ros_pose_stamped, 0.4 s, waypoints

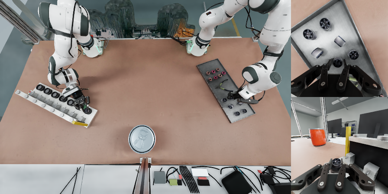R 613 -468 67, 83 52 -21, 53 -85 0, 36. L 503 741 24, 0 0 -100, -16 -99 0, 49. Camera 818 25 943, -33 -2 -94, 0 100 -2
right_pose: {position: {x: 0.6125, y: -0.4681, z: 0.0671}, orientation: {x: -0.747, y: -0.213, z: -0.605, w: 0.173}}
right_gripper: {position: 0.0359}
left_pose: {position: {x: 0.5028, y: 0.7415, z: 0.0244}, orientation: {x: 0.997, y: -0.080, z: 0.001, w: 0.001}}
left_gripper: {position: 0.0493}

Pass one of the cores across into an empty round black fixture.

right_pose: {position: {x: 0.6107, y: -0.4692, z: 0.0644}, orientation: {x: -0.752, y: -0.218, z: -0.598, w: 0.174}}
right_gripper: {position: 0.0613}
left_pose: {position: {x: 0.5006, y: 0.7405, z: 0.0248}, orientation: {x: 0.997, y: -0.080, z: -0.004, w: 0.002}}
left_gripper: {position: 0.0095}
